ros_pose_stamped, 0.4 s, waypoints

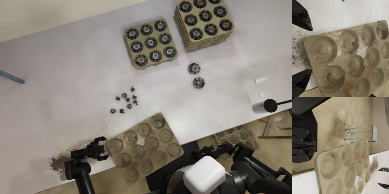R 100 -88 63, 0 84 -55, 100 1 0, 3. L 337 432 90, -7 -52 -85, -99 13 0, 92. Camera 334 166 1464, 18 -6 -98, -31 -95 0
right_pose: {position: {x: 0.1000, y: -0.0876, z: 0.0625}, orientation: {x: -0.619, y: -0.624, z: -0.338, w: 0.337}}
right_gripper: {position: 0.0030}
left_pose: {position: {x: 0.3371, y: 0.4324, z: 0.0903}, orientation: {x: 0.635, y: -0.723, z: 0.179, w: 0.207}}
left_gripper: {position: 0.0924}

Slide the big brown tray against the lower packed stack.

right_pose: {position: {x: 0.0999, y: -0.0875, z: 0.0625}, orientation: {x: -0.618, y: -0.625, z: -0.338, w: 0.337}}
right_gripper: {position: 0.0015}
left_pose: {position: {x: 0.3469, y: 0.4308, z: 0.0739}, orientation: {x: 0.572, y: -0.782, z: 0.146, w: 0.200}}
